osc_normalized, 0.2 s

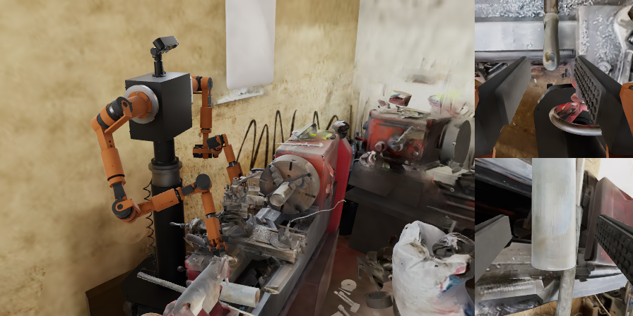R 491 -460 -191, 44 -48 -76, 3 -84 54, 73. L 375 99 -185, 31 -3 -95, -10 -100 0, 42. Camera 992 -1675 725, -32 88 -34, 94 34 0

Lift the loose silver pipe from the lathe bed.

[0.025, -0.038, -0.063, -0.050, -0.009, 0.011, -1.00, 0.000, 0.000, 0.000, 0.000, 0.000, 0.000, -0.18]
